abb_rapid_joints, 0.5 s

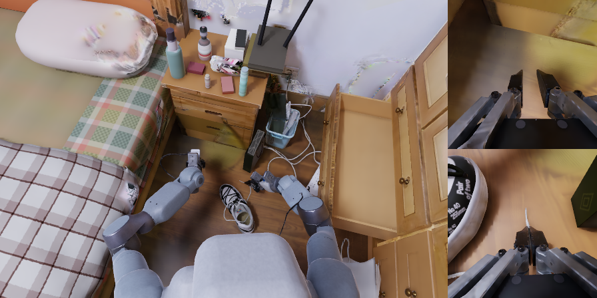R joints -17 76 -79 15 68 17 -36, 567 -121 9, 35 59 -73, 86 -51 0, 3. L joints 23 -65 37 -65 -76 19 -36, 659 133 150, 67 -3 -74, -4 -100 0, 19. Camera 27 38 1448, 47 -3 -88, -5 -100 1
T_ROB_R: MoveAbsJ [-17.3,75.8,-78.9,15.3,68.1,17.1,-35.7], vmax, fine, tool0;
T_ROB_R: g_MoveTo 3.1;
T_ROB_L: MoveAbsJ [23.2,-65.1,36.6,-65.5,-76.0,19.4,-36.1], vmax, fine, tool0;
T_ROB_L: g_MoveTo 19.5;

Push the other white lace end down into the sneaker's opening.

T_ROB_R: MoveAbsJ [-2.8,56.7,-80.2,59.7,70.0,-10.8,-16.7], vmax, fine, tool0;
T_ROB_R: g_MoveTo 0.0;
T_ROB_L: g_MoveTo 19.8;
